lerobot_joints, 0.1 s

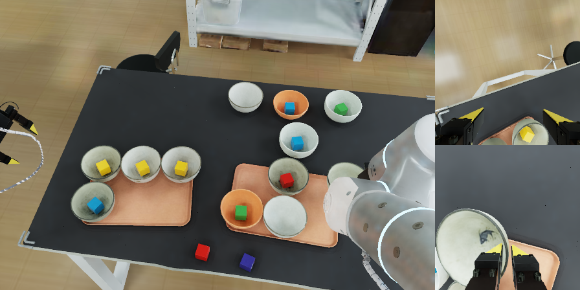R joints 76 -51 -71 130 14 61 80, 560 -305 94, 23 4 -97, -96 -15 -24, 8. L joints -45 -21 74 99 11 42 -51, 562 553 174, 25 -7 -97, 93 -25 26, 84. Camera 89 -15 940, 57 7 -82, 13 -99 0
{"right_j1.pos": 76.2, "right_j2.pos": -51.2, "right_j3.pos": -71.3, "right_j4.pos": 129.5, "right_j5.pos": 14.0, "right_j6.pos": 60.6, "right_j7.pos": 80.3, "right_grip.pos": 9, "left_j1.pos": -44.6, "left_j2.pos": -21.1, "left_j3.pos": 74.1, "left_j4.pos": 99.2, "left_j5.pos": 10.7, "left_j6.pos": 42.5, "left_j7.pos": -51.2, "left_grip.pos": 99}

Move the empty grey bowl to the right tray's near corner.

{"right_j1.pos": 86.3, "right_j2.pos": -51.2, "right_j3.pos": -72.8, "right_j4.pos": 139.5, "right_j5.pos": 17.1, "right_j6.pos": 63.3, "right_j7.pos": 81.9, "right_grip.pos": 0, "left_j1.pos": -44.6, "left_j2.pos": -21.1, "left_j3.pos": 74.1, "left_j4.pos": 99.2, "left_j5.pos": 10.7, "left_j6.pos": 42.5, "left_j7.pos": -51.2, "left_grip.pos": 100}
